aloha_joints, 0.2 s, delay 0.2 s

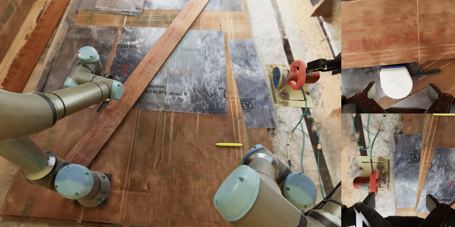R joints 46 -126 111 -95 -71 -41, 372 -457 408, 45 2 -89, -1 100 2, 88. L joints 74 -82 125 -135 -84 -74, 477 428 60, 5 9 -99, -85 53 1, 88. Camera -120 36 992, 46 3 -88, 4 -100 -1
[1.290, -1.428, 2.185, -2.360, -1.472, -1.284, 1.00, 0.799, -2.200, 1.943, -1.655, -1.243, -0.709, 1.00]

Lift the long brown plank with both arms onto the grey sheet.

[1.350, -1.457, 2.231, -2.365, -1.581, -0.949, 1.00, 0.799, -2.200, 1.943, -1.655, -1.243, -0.709, 1.00]
